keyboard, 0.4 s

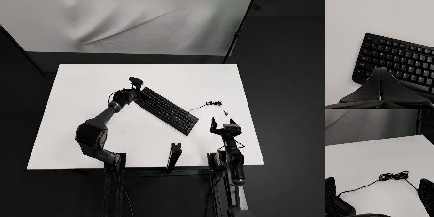R 344 873 375, -3 27 96, 99 13 -1, 100. L -116 896 559, 21 78 59, 93 2 -36, 0. Camera 1073, 2 89 45, 100 -2 0

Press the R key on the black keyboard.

L> d26 f47 w24 k6 e2 j2
